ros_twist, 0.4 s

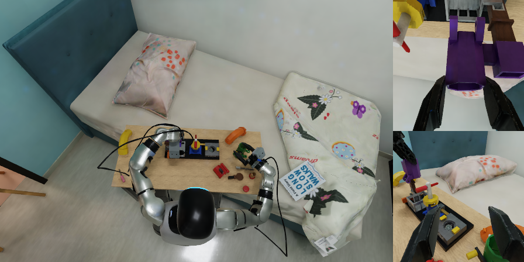R 333 -215 291, 67 74 0, 74 -67 -1, 58. L 385 94 291, 49 -1 -87, -1 100 -2, 43. Camera -105 -14 1226, 48 1 -87, 6 -100 2

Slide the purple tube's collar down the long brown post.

right_twist: {linear: {x: 0.000, y: 0.000, z: 0.000}, angular: {x: 0.00, y: 0.00, z: 0.00}}
right_gripper: {position: 0.060}
left_twist: {linear: {x: 0.002, y: 0.000, z: -0.042}, angular: {x: 0.00, y: 0.00, z: 0.00}}
left_gripper: {position: 0.001}
